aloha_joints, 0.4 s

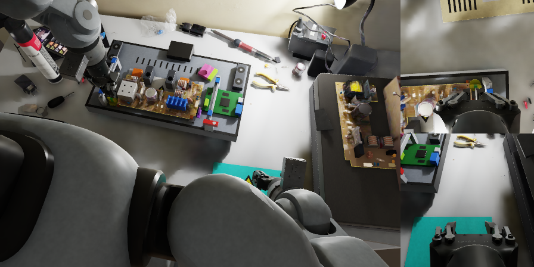R joints 21 -31 -113 138 68 -20 24, 216 -352 78, 51 2 -86, 3 -100 -1, 59. L joints 129 70 -61 -113 4 -14 37, 363 120 106, 0 1 -100, 11 99 1, 11. Camera -36 -206 865, 39 7 -92, 17 -99 0
[2.252, 1.214, -1.058, -1.973, 0.076, -0.240, 0.640, 0.11, 0.360, -0.549, -1.972, 2.411, 1.191, -0.348, 0.420, 0.58]

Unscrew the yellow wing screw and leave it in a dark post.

[2.243, 1.215, -1.039, -1.981, 0.339, -0.397, 0.535, 0.12, 0.360, -0.548, -1.972, 2.411, 1.191, -0.348, 0.420, 0.59]
